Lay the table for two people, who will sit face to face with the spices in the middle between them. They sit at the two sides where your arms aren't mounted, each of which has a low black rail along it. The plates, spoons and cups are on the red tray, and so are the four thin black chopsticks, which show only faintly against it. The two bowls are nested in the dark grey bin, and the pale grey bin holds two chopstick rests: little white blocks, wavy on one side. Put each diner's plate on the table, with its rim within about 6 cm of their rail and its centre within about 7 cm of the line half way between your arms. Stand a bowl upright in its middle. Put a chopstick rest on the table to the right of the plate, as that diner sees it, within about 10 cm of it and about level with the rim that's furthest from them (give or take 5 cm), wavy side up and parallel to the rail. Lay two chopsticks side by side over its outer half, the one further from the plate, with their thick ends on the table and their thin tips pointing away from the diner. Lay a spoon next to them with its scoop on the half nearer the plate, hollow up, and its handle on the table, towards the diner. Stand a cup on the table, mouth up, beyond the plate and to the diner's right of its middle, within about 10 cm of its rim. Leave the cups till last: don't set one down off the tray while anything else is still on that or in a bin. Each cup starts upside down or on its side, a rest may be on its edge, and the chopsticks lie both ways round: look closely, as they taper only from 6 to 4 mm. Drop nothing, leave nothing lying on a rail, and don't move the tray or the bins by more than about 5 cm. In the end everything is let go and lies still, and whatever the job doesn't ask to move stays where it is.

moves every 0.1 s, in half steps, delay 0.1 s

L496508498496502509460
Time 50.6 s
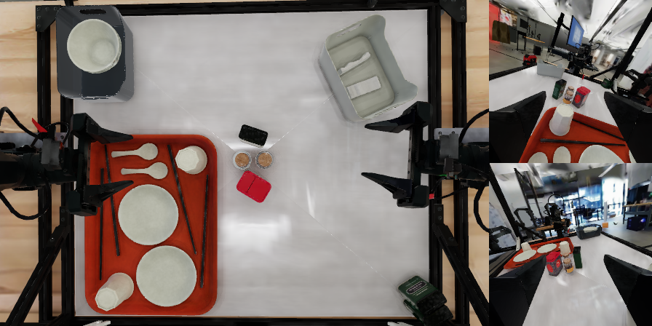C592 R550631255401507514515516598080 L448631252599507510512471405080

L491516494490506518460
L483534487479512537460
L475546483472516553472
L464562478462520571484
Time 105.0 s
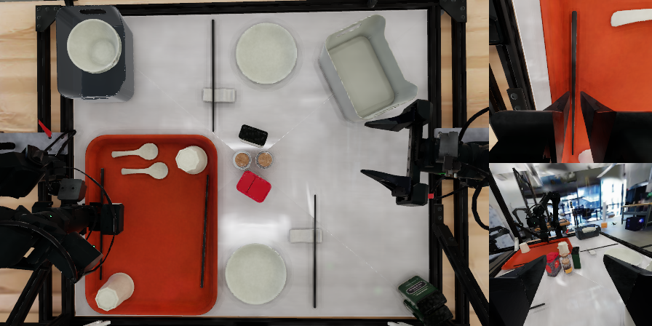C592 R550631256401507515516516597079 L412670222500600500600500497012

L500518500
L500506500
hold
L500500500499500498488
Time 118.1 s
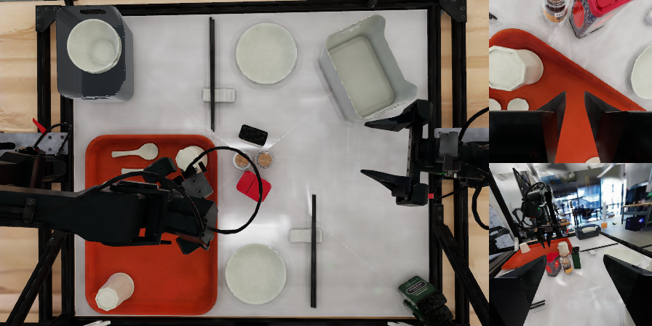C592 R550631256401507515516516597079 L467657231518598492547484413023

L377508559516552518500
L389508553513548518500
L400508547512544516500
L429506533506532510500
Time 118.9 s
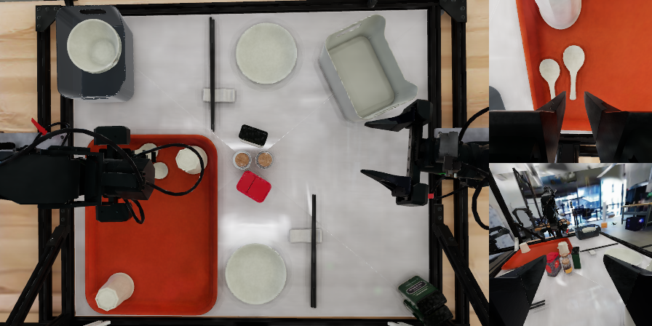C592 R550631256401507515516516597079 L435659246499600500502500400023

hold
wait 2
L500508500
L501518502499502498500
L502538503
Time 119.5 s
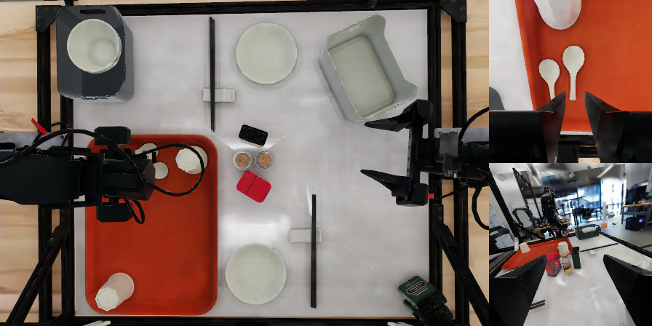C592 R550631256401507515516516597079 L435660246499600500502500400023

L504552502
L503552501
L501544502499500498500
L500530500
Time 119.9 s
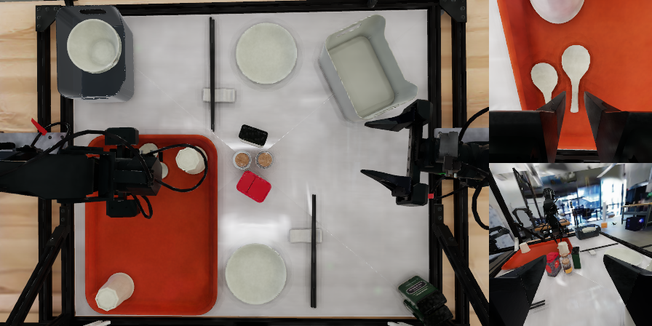C592 R550631256401507515516516597079 L436670246500600500502500400023

L502518499
L502508499500500500477
L500504500498500501477
L500500500500500500487
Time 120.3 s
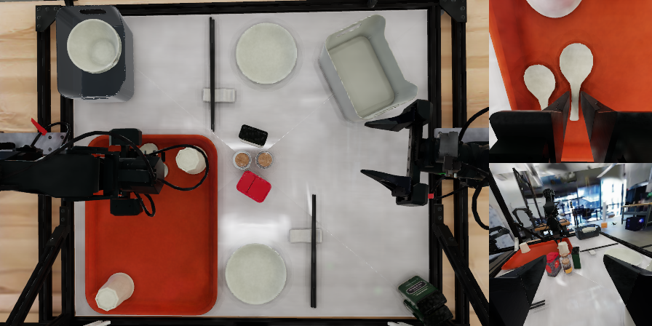C592 R550631256401507515516516597079 L436673246500600499501499400013

L500500500500500500487
L500500500500500500487
hold
hold
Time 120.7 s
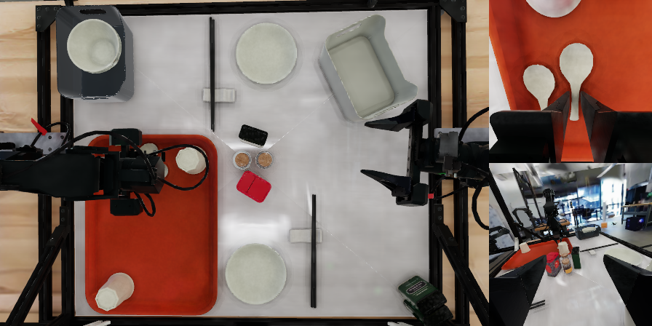C592 R550631256401507515516516597079 L436673246500600499501499400013

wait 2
L500494500
L500488500
L502468503500502500490
L504454507500506500490
L520432520502516499490
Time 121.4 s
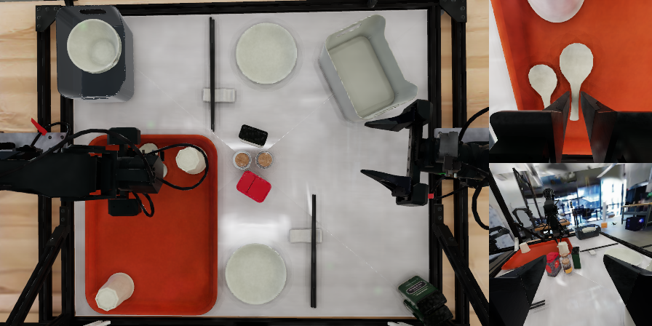C592 R550631256401507515516516597079 L436669246500600499501499400013

L529418531500526500490
L551420555499544498490
L564434571499558498490
L582464588500572496490
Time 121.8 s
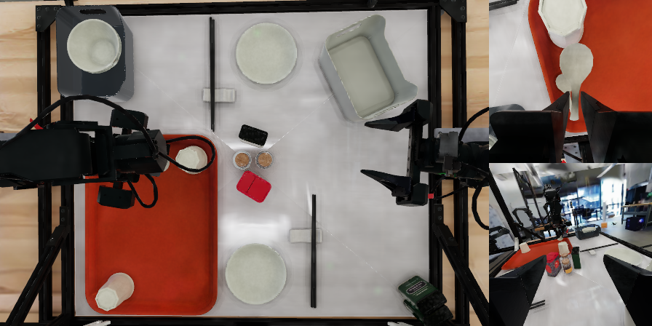C592 R550631256401507515516516597079 L443654255500600498478498403013

L590488597500580496490
L593514602498582497490
L595524601500582496490
L594534599500580496490
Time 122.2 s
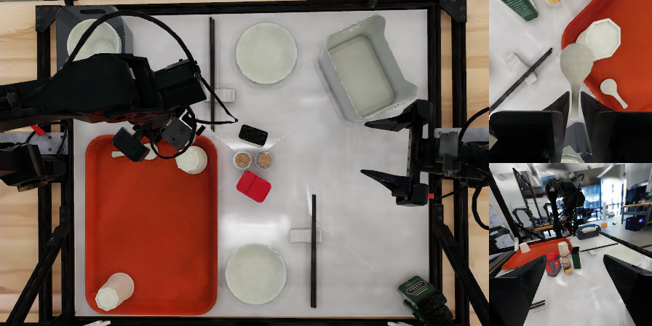C592 R550631256401507515516516597079 L461654274501600495430497428013

L593538598500582496490
L590540594500578496490
L586540590501574494490
L564538568500556496490
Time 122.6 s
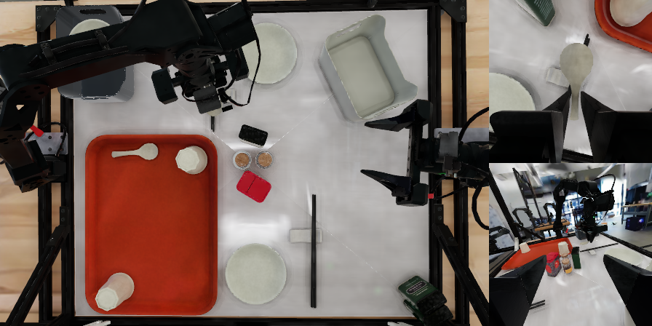C592 R550631256401507515516516597079 L480662293502600493403500476013

L547536551499542498490
L524534527498520501490
L511530510497508502490
L501520502
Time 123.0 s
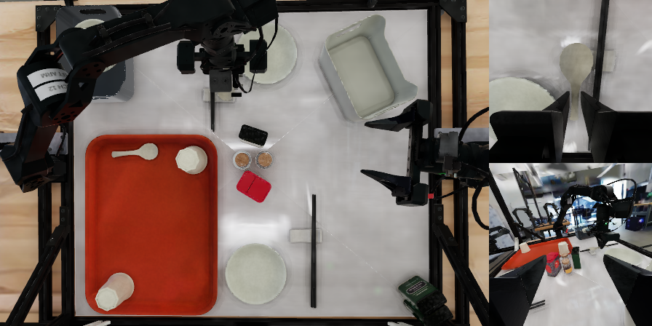C592 R550631256401507515516516597079 L487670301500600491400500500013

L501512502
hold
hold
hold
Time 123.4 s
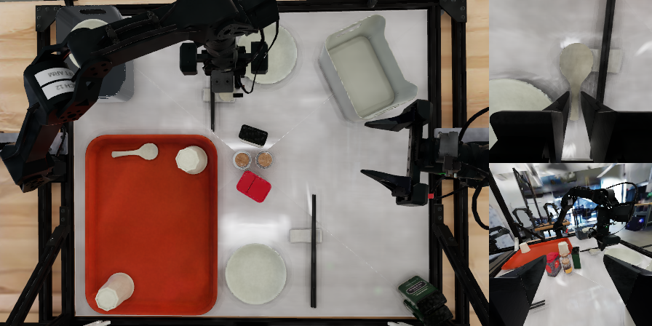C592 R550631256401507515516516597079 L488672301500600490400500500013

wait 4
L502500499500500500514
L500500500501500502509
L500494500501500502507
L498490501
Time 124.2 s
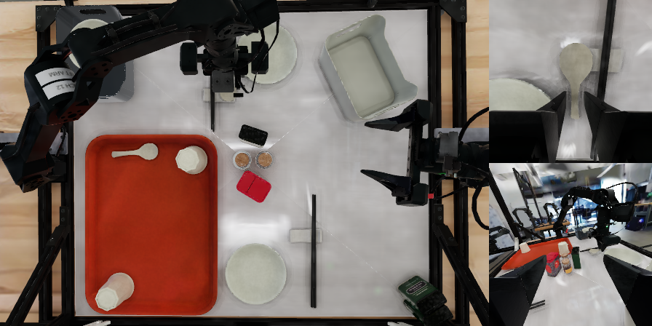C592 R550631256401507515516516597079 L488672302500600491400500500022

L494478499502496499500
L491466496502494499500
L473456479502476503500
L454456465503462508500
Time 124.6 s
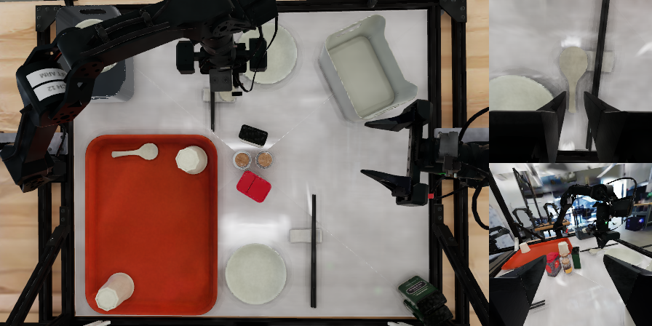C592 R550631256401507515516516597079 L486667301500600491400500496022

L429464441503442512500
L415470429504430514500
L405478421506420517500
L404482419508418516500
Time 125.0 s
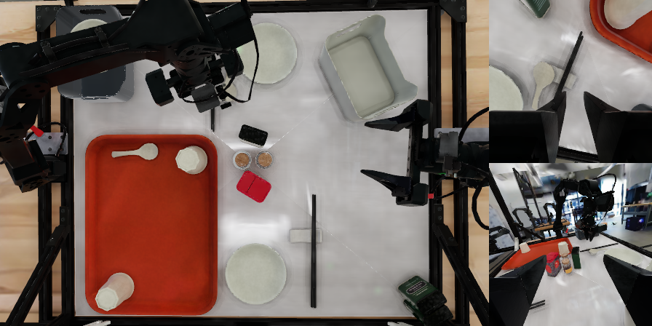C592 R550631256401507515516516597079 L472659289494600493411491456022

L401492418509418518500
L401496418511418517500
L401504418513418518500
L401508418515418516500
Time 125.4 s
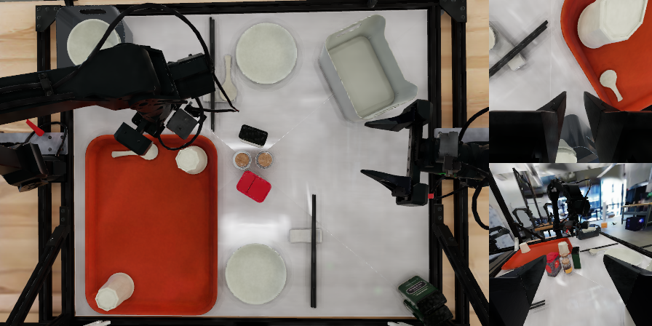C592 R550631256401507515516516597079 L452657273484599495450487414022

L412512428516426514500
L423512435515436512500
L445510454513456509500
L465506470508472505500
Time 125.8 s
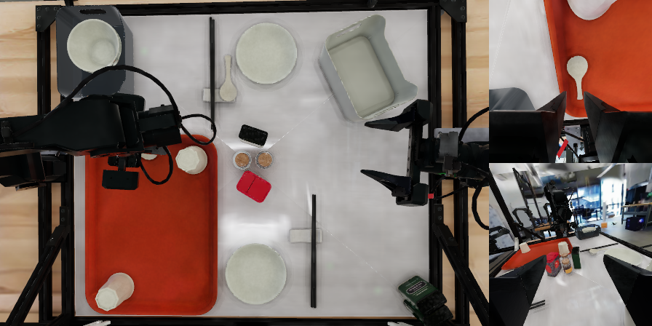C592 R550631256401507515516516597079 L435659259477597496497496400022

L484504486504488502500
L495500496
hold
hold
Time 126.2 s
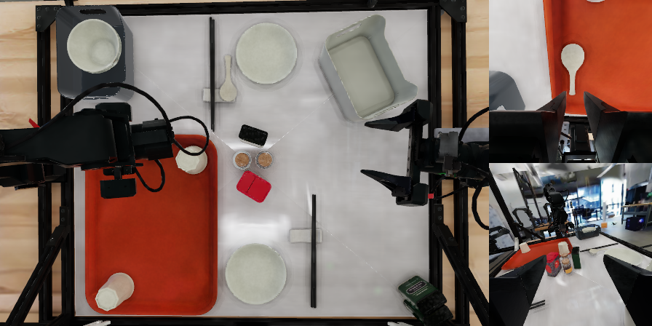C592 R550631256401507515516516597079 L431659256475597497506499400022

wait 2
L500510500
L498520501
L498540501
L499552503502500499500
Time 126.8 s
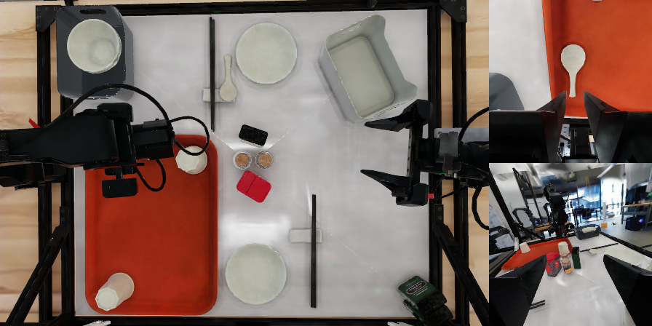C592 R550631256401507515516516597079 L431662256475597497506499400022

L498552504
L498544501
L498530501
L500520500
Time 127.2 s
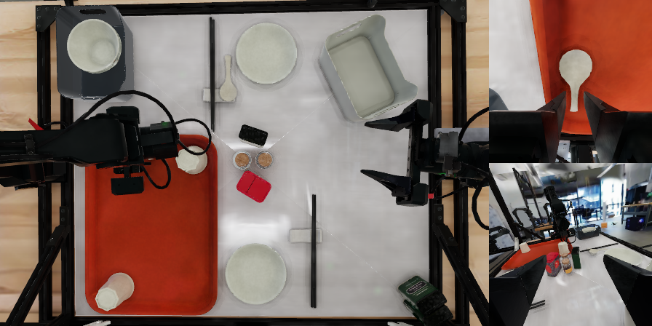C592 R550631256401507515516516597079 L431671257476597498506499400022

L500508500500498500478
L498504501500498500478
L498502501500500500488
L500500500500500500487
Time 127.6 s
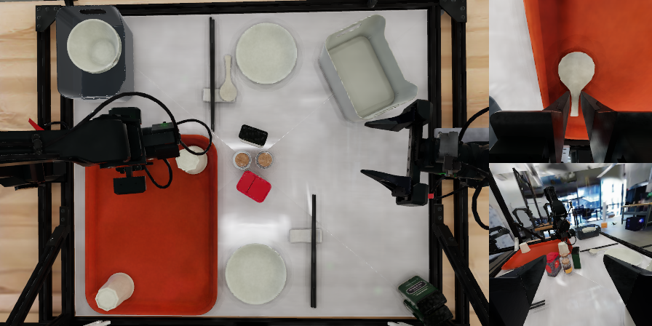C592 R550631256401507515516516597079 L431673257477597498507499400013

L499500498500500500487
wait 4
L498494501
L498488501
L503474498
L507462496499498498490
L525444484500490496490
L541432474500482493490
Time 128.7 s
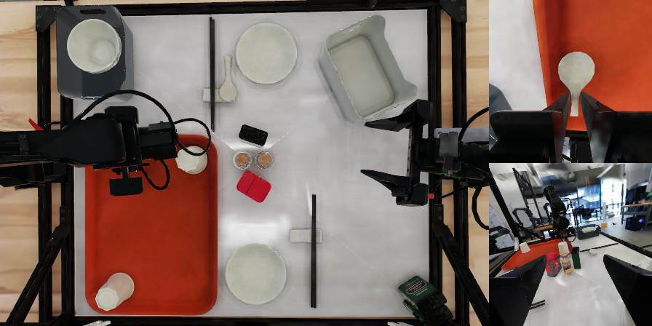C592 R550631256401507515516516597079 L432667256477597497508499400013

L565428457500472486490
L581432449501464483490
L598452438499456479490
L606470433498454478490
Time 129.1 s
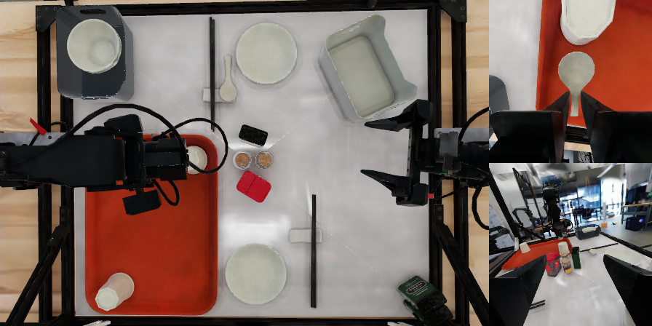C592 R550631256401507515516516597079 L445654247487599495528499404013

L613486428495452477490
L618492428493450478490
L617494426490448480490
L617494426489450479490
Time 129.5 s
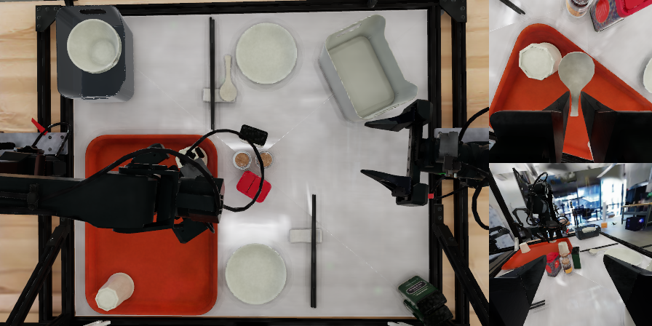C592 R550631256401507515516516597079 L468652234504599491558490419013

L617496426486450478490
L618496428484450479490
L614504430481452481490
L613510428479454482490
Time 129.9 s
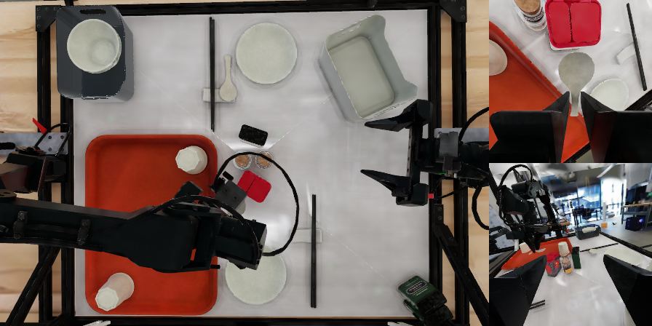C592 R550631256401507515516516597079 L491652219522597486580474446013

L612522429478454483490
L612530429478456483490
L602540438479460485490
L594544443480464487490
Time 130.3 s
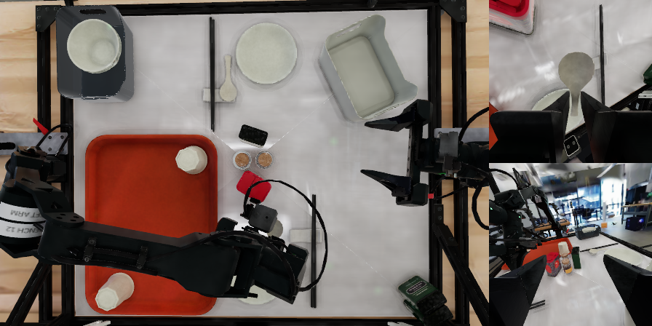C592 R550631256401507515516516597079 L513658205537591483588459477013

L566546458485474491490
L545544474489482493490
L522536486495492496490
L511530495
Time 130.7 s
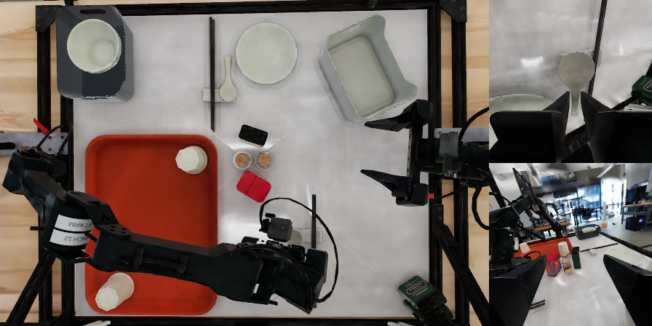C592 R550631256401507515516516597079 L525668197545587482588453496013

L502520499
L502512499
L500506500
L499504498
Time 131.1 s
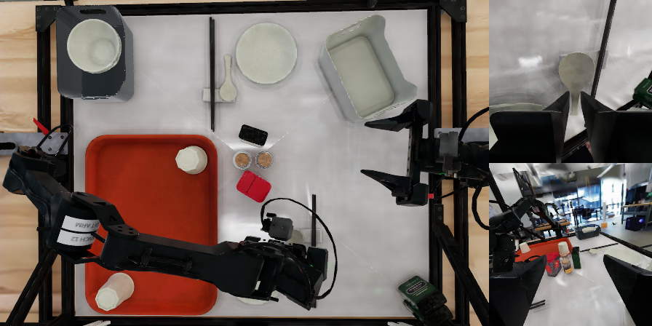C592 R550631256401507515516516597079 L526671197546587482588452497013

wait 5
L498504501
L500502500500500500514
L500500500500500500509
L497494502500500500507
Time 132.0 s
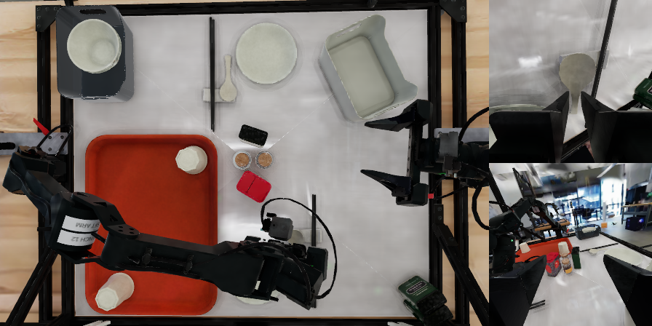C592 R550631256401507515516516597079 L526672197546587482588453497018

L497482502
L483472511500502500500
L471458518501504502500
L451448543508506505500
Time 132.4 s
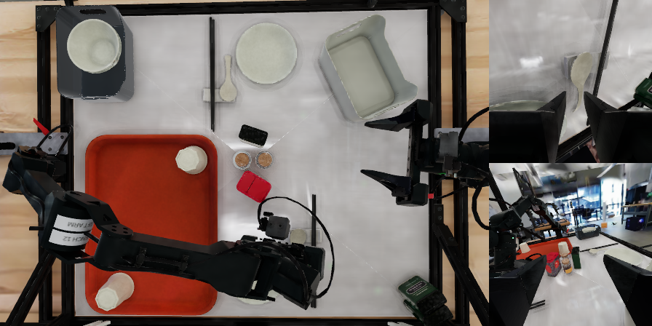C592 R550631256401507515516516597079 L523669199545587482588453496022

L434446561514510508500
L419452582520514513500
L413454595521518515500
L408456601521520518500
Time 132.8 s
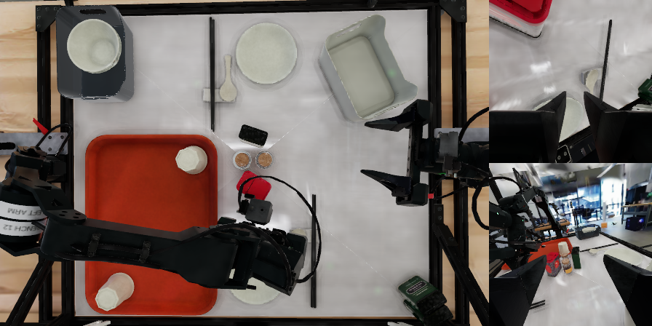C592 R550631256401507515516516597079 L510659212537592487591461484022

L406458602521520518500
L405468600521520518500
L405476600521520518500
L404484603519520519500
